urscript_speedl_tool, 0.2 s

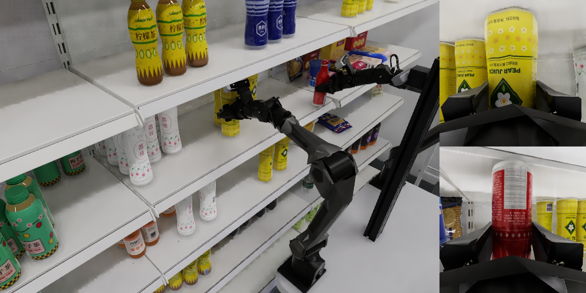R 398 543 1168, -78 43 45, -51 -1 -86, 48. L 35 538 965, -46 44 77, -86 -1 -51, 56. Camera 928, 0 58 81, 100 0 0

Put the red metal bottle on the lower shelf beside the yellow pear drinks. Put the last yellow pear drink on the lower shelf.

speedl(in_tool([-0.025, 0.001, -0.014, 0.00, 0.03, 0.00]), a=5) # right
rq_move(165) # right
speedl(in_tool([-0.017, -0.001, -0.011, 0.01, 0.04, -0.01]), a=5) # left
rq_move(139) # left
